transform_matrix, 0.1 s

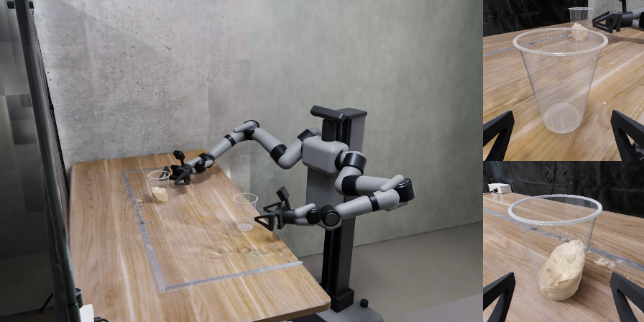R 630 -378 72, 94 34 -10, 34 -94 -1, 89. L 500 118 70, 49 -86 -12, -87 -49 0, 89. Base. Camera 1457 1269 827, -56 -75 -34, -80 60 0
right matrix: 0.099 0.340 0.935 0.630 0.022 -0.940 0.340 -0.378 0.995 -0.013 -0.100 0.072; gripper: 0.089
left matrix: 0.055 -0.869 0.491 0.500 -0.104 -0.494 -0.863 0.118 0.993 -0.004 -0.117 0.070; gripper: 0.089
base: 0.000 0.000 0.000

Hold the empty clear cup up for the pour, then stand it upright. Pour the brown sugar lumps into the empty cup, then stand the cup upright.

right matrix: 0.103 0.347 0.932 0.652 0.033 -0.938 0.346 -0.366 0.994 -0.005 -0.108 0.066
left matrix: 0.055 -0.870 0.491 0.514 -0.110 -0.494 -0.863 0.099 0.992 -0.007 -0.123 0.065
base: 0.000 0.000 -0.001
